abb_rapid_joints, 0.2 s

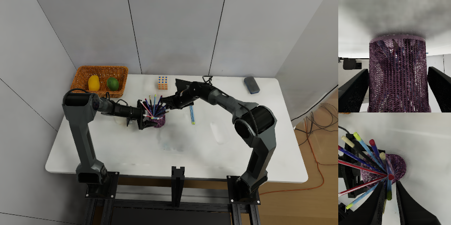R joints 37 104 -73 31 38 2, 332 18 138, 20 53 -83, 24 -84 -48, 17. L joints -1 120 -49 -85 58 -31, 326 99 53, 13 -86 -49, 99 16 -2, 84. Camera -191 -8 916, 53 3 -85, 3 -100 -1
T_ROB_R: MoveAbsJ [36.9,104.3,-73.3,31.4,37.7,2.4], vmax, fine, tool0;
T_ROB_R: g_MoveTo 16.6;
T_ROB_L: MoveAbsJ [-1.0,120.3,-49.0,-85.5,57.9,-31.3], vmax, fine, tool0;
T_ROB_L: g_MoveTo 84.2;

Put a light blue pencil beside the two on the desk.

T_ROB_R: MoveAbsJ [36.9,104.2,-73.1,32.0,37.3,1.6], vmax, fine, tool0;
T_ROB_R: g_MoveTo 10.8;
T_ROB_L: g_MoveTo 77.8;
